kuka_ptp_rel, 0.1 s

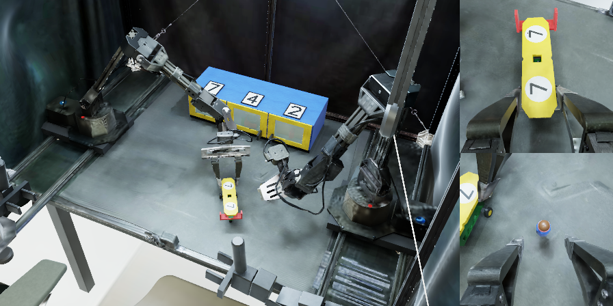R joints 42 -4 58 -64 51 132, -48 -198 61, 46 53 -71, 77 -64 1, 46. L joints 10 36 3 -70 54 117, -74 -68 45, -72 -40 -57, -48 88 -1, 40. Camera -963 -468 1076, 67 30 -68, 41 -91 0

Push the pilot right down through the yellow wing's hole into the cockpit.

R: GRIP(46.3)
L: PTP_REL {A1 0.03, A2 -0.02, A3 0.01, A4 0.06, A5 0.04, A6 -0.02}
L: GRIP(0.5)
